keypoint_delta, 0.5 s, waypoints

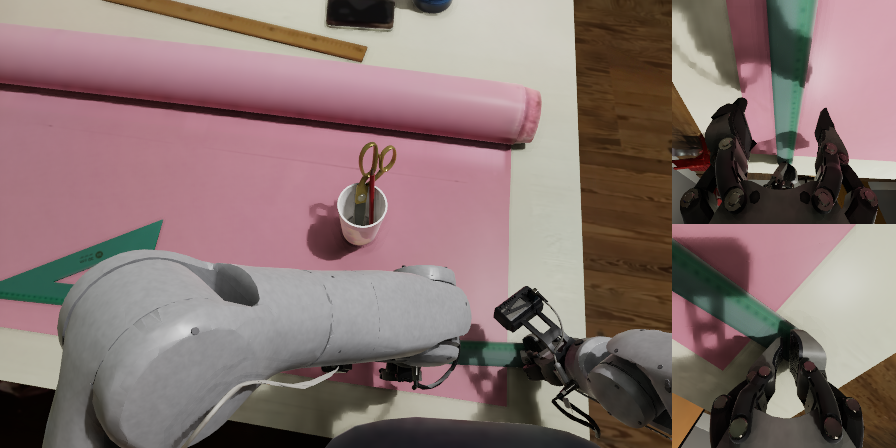R 319 840 126, -18 95 25, 82 1 57, 7. L 100 799 129, 0 100 1, 1 -1 100, 69. Camera 855, 0 92 39, 100 0 0

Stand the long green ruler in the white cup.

R500500500504500503496500497 L496540505502501491498498503
